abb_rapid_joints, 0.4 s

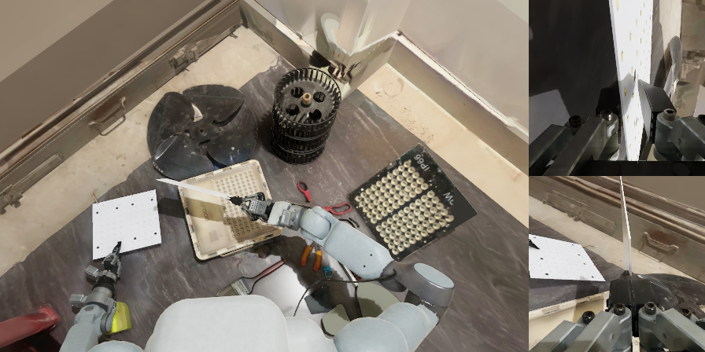R joints -36 49 -36 83 20 22 -16, 465 46 271, 40 89 -21, 89 -31 34, 1. L joints 80 -52 -13 -55 -128 14 30, 381 455 43, 89 -9 -44, 44 0 90, 15. Camera 76 -48 1464, 36 -2 -93, -6 -100 0
T_ROB_R: MoveAbsJ [-36.2,49.5,-36.0,83.3,20.1,22.0,-15.5], vmax, fine, tool0;
T_ROB_R: g_MoveTo 0.8;
T_ROB_L: MoveAbsJ [79.7,-51.8,-13.3,-55.3,-127.8,13.8,29.7], vmax, fine, tool0;
T_ROB_L: g_MoveTo 15.0;

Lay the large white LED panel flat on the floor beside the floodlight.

T_ROB_R: MoveAbsJ [-36.0,53.9,-38.7,78.5,-0.6,28.6,-6.3], vmax, fine, tool0;
T_ROB_R: g_MoveTo 0.0;
T_ROB_L: MoveAbsJ [84.2,-47.7,-14.7,-65.8,-129.6,8.9,13.4], vmax, fine, tool0;
T_ROB_L: g_MoveTo 32.2;
